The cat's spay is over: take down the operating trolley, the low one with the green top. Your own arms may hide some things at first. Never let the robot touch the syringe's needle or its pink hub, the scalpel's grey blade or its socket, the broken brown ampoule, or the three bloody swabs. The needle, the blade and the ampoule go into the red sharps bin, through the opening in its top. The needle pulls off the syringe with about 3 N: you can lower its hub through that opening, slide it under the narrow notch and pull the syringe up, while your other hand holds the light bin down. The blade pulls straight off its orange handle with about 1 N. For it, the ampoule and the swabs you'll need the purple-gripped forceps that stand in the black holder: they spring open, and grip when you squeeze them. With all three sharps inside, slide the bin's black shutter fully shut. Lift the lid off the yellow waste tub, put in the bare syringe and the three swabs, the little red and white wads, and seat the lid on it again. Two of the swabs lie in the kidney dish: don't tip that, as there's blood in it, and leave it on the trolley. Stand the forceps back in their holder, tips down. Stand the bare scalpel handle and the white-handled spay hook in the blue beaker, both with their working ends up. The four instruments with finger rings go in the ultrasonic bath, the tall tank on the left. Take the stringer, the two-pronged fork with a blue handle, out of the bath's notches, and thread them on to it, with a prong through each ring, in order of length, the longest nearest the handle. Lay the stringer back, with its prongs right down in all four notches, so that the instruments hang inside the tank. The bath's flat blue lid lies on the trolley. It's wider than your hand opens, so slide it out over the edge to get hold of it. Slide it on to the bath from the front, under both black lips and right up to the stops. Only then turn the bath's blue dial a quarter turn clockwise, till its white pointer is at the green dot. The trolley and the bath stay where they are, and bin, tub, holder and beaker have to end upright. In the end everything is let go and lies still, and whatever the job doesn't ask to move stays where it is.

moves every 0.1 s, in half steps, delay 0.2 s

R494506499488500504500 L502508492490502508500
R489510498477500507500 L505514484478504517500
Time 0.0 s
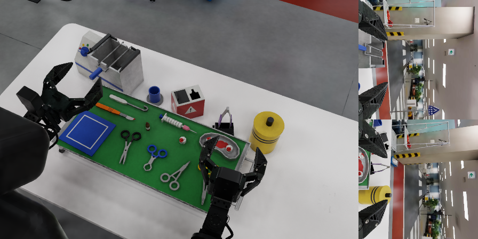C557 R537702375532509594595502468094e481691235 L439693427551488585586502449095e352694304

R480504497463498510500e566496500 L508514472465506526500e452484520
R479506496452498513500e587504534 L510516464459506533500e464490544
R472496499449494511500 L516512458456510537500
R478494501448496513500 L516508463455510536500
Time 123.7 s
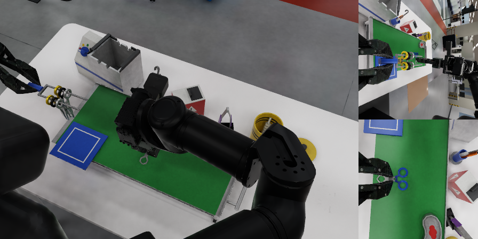C557 R476724374503598519594504466009e538640309 L406695405582542461457500410014e317641358

R465456516538452500491
R465458511538452500491
R467460512537454501491
R465464511536454506491
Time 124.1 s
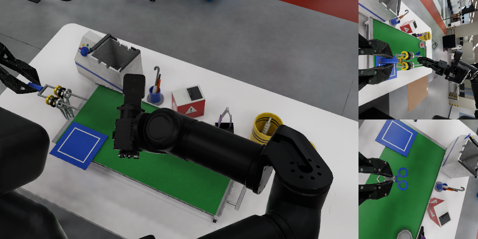C557 R468715378492589545600508502009e542636304 L406695405582542461457500410014e317641358

R468468513539456510491
R470476510537460513491e524520437
R471482506534462516491
R469484509534464521491
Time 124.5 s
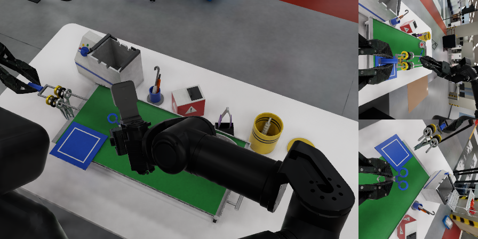C557 R460706382469572562592507538009e547635295 L406695405582542461457500410014e317641358

R470488510535464524491
R473498509533466527491
R478502510531466530491
R477506511531466530491
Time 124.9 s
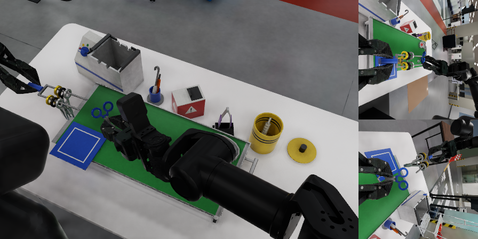C557 R452700384440546565576507565009e549642286 L406695405582542461457500410014e317641358

R473506514532466532491
R471506513527470528491
R474506515525474525491
R480502514520482517491e452560529
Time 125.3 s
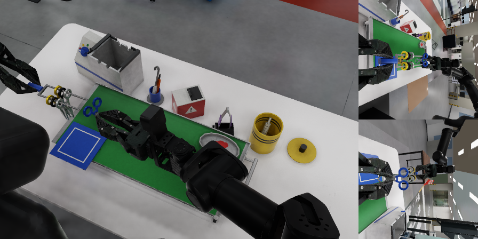C557 R446698386417514553554504584009e544653287 L406695405582542461457500410014e317641358

R485506512513488510491e461546518
R493502507506494506491
R498502508
hold
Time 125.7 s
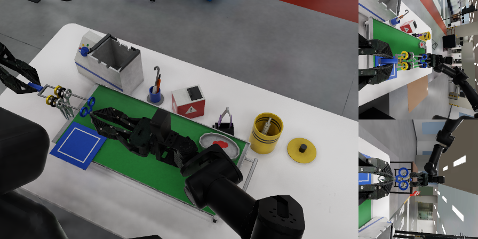C557 R442698387410499543543498590009e536663293 L406695405582542461457500410014e317641358

hold
hold
R488502504499502502491
R477504507
R470506510
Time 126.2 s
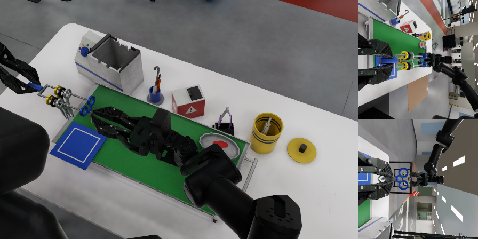C557 R442698388410498543543498590009e535664293 L406695405582542461457500410014e317641358

R468506513
R461506518
R451506522
R458510519
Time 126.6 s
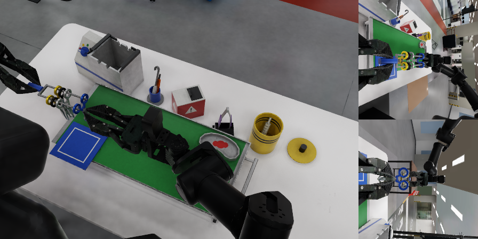C557 R436699390410498543544499590009e532666296 L406695405582542461457500410014e317641358

R467512515
R485510509498502499517
R492504505498502499517
R497502501500500500515
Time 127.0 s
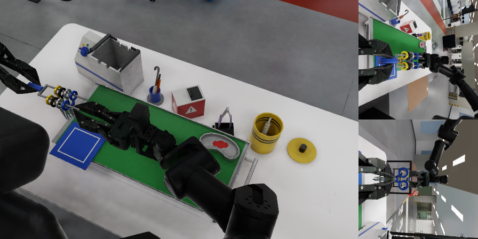C557 R429701394410498543543499590010e528668300 L406695405582542461457500410014e317641358

R498502499500500500506
hold
hold
hold
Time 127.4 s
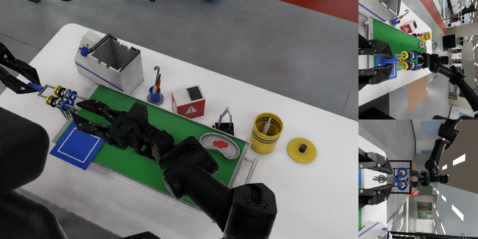C557 R429701394410498544544499590025e527668300 L406695405582542461457500410014e317641358

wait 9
R522500490
R545502481
R584504470498504499520
R607504463497508498520
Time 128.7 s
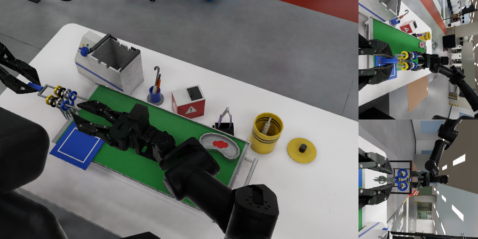C557 R431701393410498544544499590025e529667298 L406695405582542461457500410014e317641358

R629506473489524495516
R633504486483536494506e560462403
R634502488480538495500e552456400 L505494510500488500490
R638496493482540496500 L512490519500478500490
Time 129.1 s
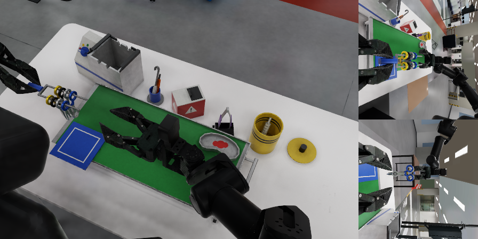C557 R452702388416503554554503584044e539662286 L406695405582542461457500410014e316640358

R638498493480542495500 L512488519499474502490
R636498492481542493500 L515488518499472502490
R636496492481540493500 L515488521499472502490
R638494493481540493500 L516488519497472501490
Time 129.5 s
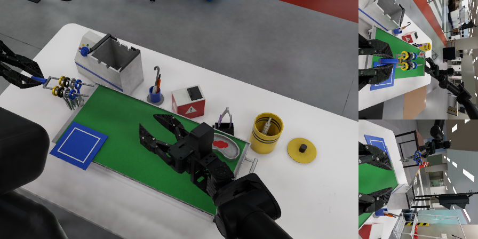C557 R479703386435515575576512563045e548652268 L409692410587542476473501404014e314634356

R637494495481542493500 L516488519499472502490
R637492495481540493500 L516488519499472502490
R635492494483540494500 L516488519499472502490
R639490496484542492500e501468461 L518490520499472502490
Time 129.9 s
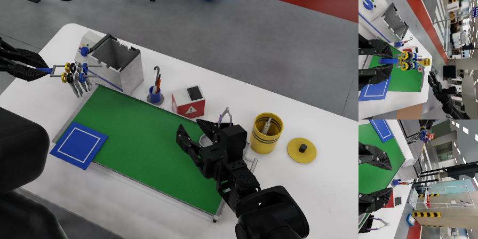C557 R507704385461530587592516536045e551641257 L412689416590543496495501400014e311626354

R634494495481540493500 L521490520499472502490
R632494494481540493500 L523490519499472502490
R634492495481540493500 L524488522500472500490
R636488497484540492500 L526488523500472500490
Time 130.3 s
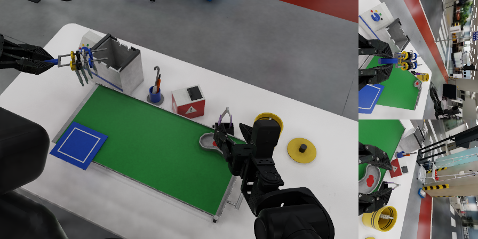C557 R535704383489545589599515505045e552635250 L416688422589544516518500402014e310619352

R639488499484542492500 L528488524500472500490
R638490498483542494500 L531486526500472500490
R630490502484538492500 L535488526500472500490
R624494504485536493500 L538488526500472500490
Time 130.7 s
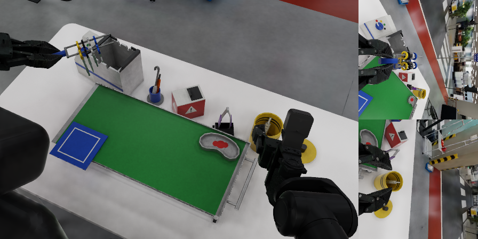C557 R562705381517557580596509473045e552632251 L420686428582545535539500408014e310619352

R591526504489528495500 L538488526501472498490
R562556505492520498500 L539488529501472498490
R524600503496508500500e490556531 L539492529500472500490
R507624500e486568527 L542488528501472498490
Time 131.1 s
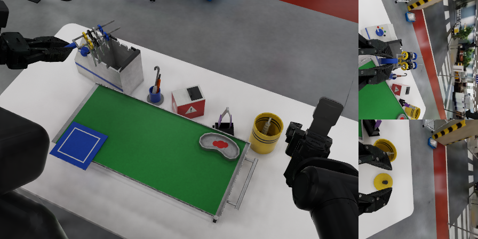C557 R584708381537564568588501452045e553635257 L426686435572546552559500419014e312627355

R493624496 L542486531501472498490
R495604497 L542488531501472498490
R497572501 L534488525501476498490
R497552498 L526492518501482498490e541554518
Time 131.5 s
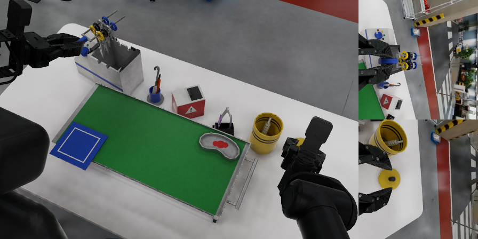C557 R586729381539564566587500450045e550645263 L432686441558547567575500434014e319642360

R499522502 L514494511501492498490e524532507
R499508502 L506494506
L498496503
hold
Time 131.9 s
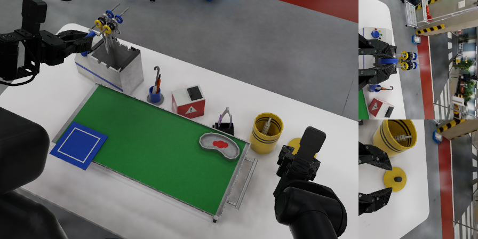C557 R586737380539565566586500450045e549650265 L437685444551546572582500442014e326651364

hold
hold
hold
hold
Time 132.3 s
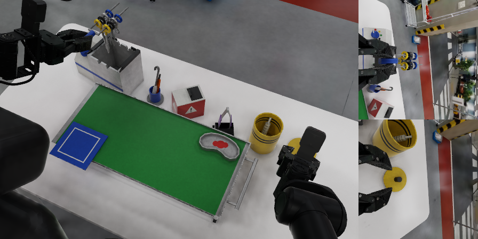C557 R586737381538565566586500450045e549650266 L437685444551546572582500442014e326651364

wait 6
R507512511 L499514502498500503490
R514522523 L499526502495500504490
R520532533 L500540500495500504490
R522538537 L500544500495500504490
R518534532502502501500 L499550497
R514528527 L499550497
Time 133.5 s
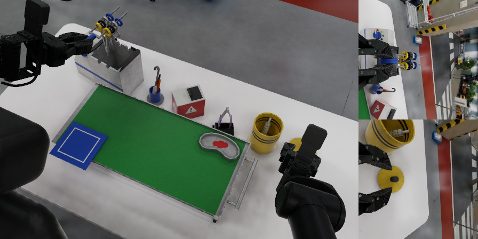C557 R589742386538564566587500450045e547653271 L436690445550549572582501442014e327653364

R512520519 L500554496
R508516517 L500558496
R505510510500500500463 L499558494
R502504504500500500463 L499556494
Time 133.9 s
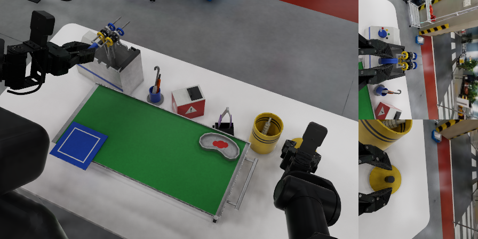C557 R592747391538564567586501449045e544658279 L436699445550549571582501442014e327656363

R503500499500500500471 L499554494
R501500498500500500489 L497554493
R501500498498500499490 L498548492
R501500498498500499490 L500540493
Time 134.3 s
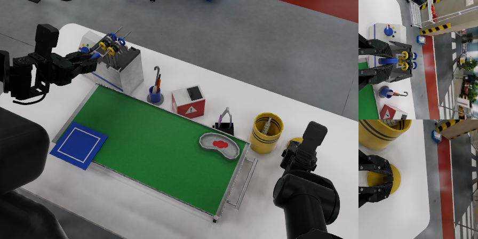C557 R592748392538564567586501449018e543658280 L436709444550549571582501442014e328659361

R500500500500500500490 L500522496
L499510497
hold
hold
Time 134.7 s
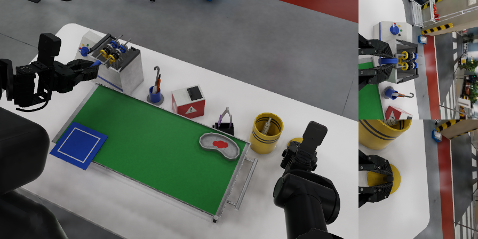C557 R593748392538564566586501449018e543658280 L436714443550550571582501442014e329662360

hold
R500472500 L501514498
R500444500 L502526497497500501490
R506396501 L500532496
R508366502 L501526498
R491368511500500500490 L500522500
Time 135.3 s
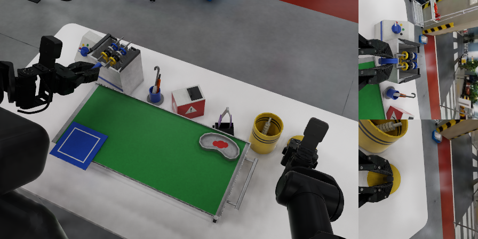C557 R591742391538565566586501450018e545655278 L436717443550551571582500442014e329663359

R474388515 L501520498
R428432526495498504490 L498514499500500500524
R400466533491498506490 L499506497500500500524
R387486539491496506490e487524532 L499504497499500502521
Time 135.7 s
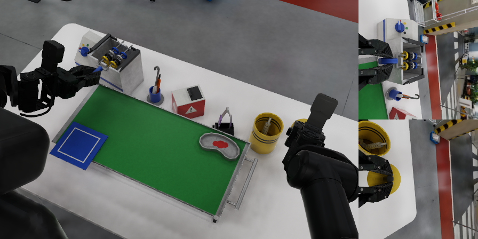C557 R587720392538567564586501449018e550646273 L436721443550551570582500442015e330664359

R394492538492498505490e484530534 L499504497499500502509
R423496526497500505490
R444498519497498505490
R479498508
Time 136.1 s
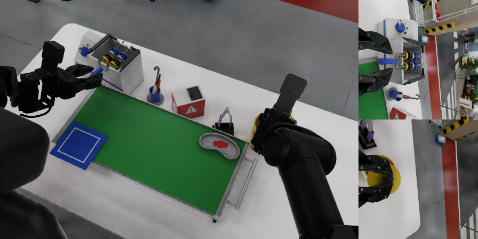C557 R568717398535572560586500449018e549648278 L436722443549551571582500442036e330664359

R491496506
R503496502
R503498502
R503498502
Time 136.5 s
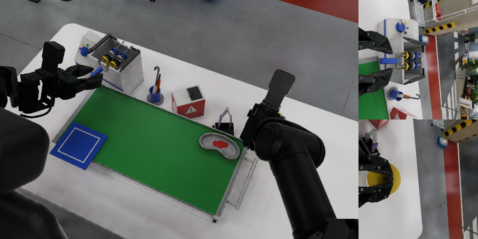C557 R563718399534573559586501450018e548649280 L436722443549551570582500442036e330664359

R502496501
hold
hold
hold
hold
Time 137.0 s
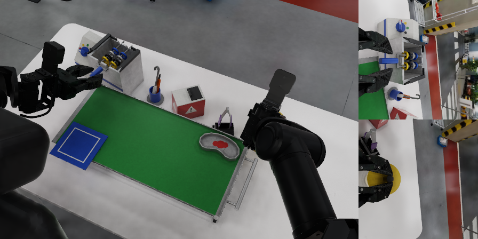C557 R564717400534573559586501449018e548649280 L436722443549551570582500442036e330664359

R501510498 L487488483
R501518498501500498490 L474474465
R499524497 L463466442495496492493
R496528495 L457466424491492485493
R497518498 L454480404480486471494
R498514499 L454492392471480459500
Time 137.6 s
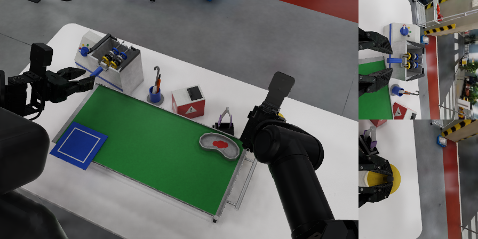C557 R564719400535572560586501449018e547650280 L430716435550551570583496445034e323657356

R501508503 L450508383467478454500
R502508504 L452512379467478454500
R503506507 L450526378463478456500
R503504507 L452532379464478455500
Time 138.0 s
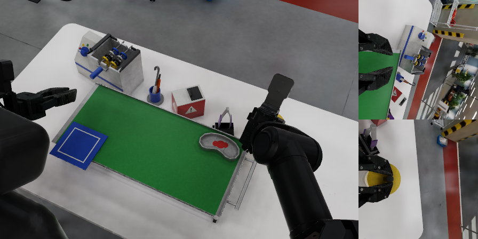C557 R564721400535572560586501449018e547650280 L422712415555547569583461461030e312645349

R502502504500498500528 L449542380466478456500
R500504500500498500528 L449550380463478456500
R501504498500500500524 L454548395467480461500
R501504498498500499510 L460540408473482467500e486520449
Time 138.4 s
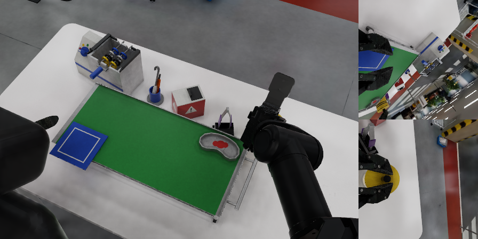C557 R564721401534572560586501450028e547651281 L413717392560543568567427486030e309643343

R499504497 L471528436481486477500
R499504497 L478518459488490485500
L491506485495496492500
L496502495
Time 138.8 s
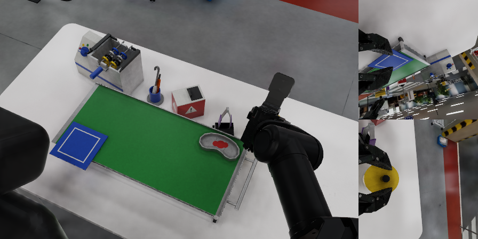C557 R565721401534573560586500450045e547651281 L406724376561541568550414506030e307646335

hold
hold
R491482485 L501506498504500490500
R481462470 L502514497505498480500
R475432452502500501515 L501530494505498465500
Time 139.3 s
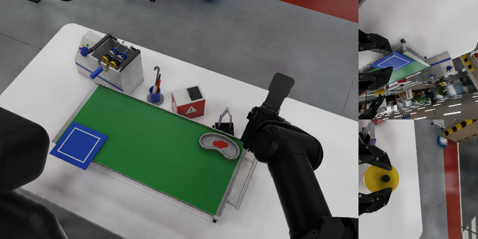C557 R564721400534573559586500450045e547650280 L406724375562539568547412508030e306647333

R473416441500500500515 L506534494509498451500
R475410445501500498511 L503536499511498455500
R477412453 L502534501510498461500
R485434467 L505526508508498472500
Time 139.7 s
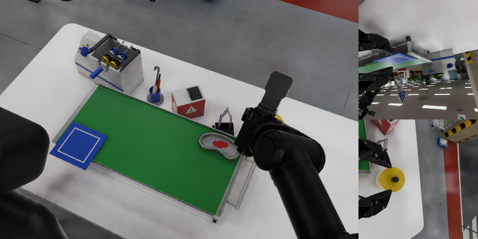C557 R558709391534573559586501449057e550645272 L407729373570517569520402504030e308655326

R494452480 L511522513504498482500
R499476490 L519512523504498490500
R502486497 L524506529
R503494499 L524502526
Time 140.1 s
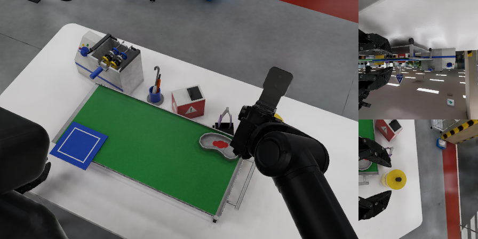C557 R555698385534573560586501450059e552640265 L409734374571501571501400500030e313665320

R503496499 L520500521
R503496499 L511502513500500500470
R503496499 L504500505500500500470
L500502500500500500478
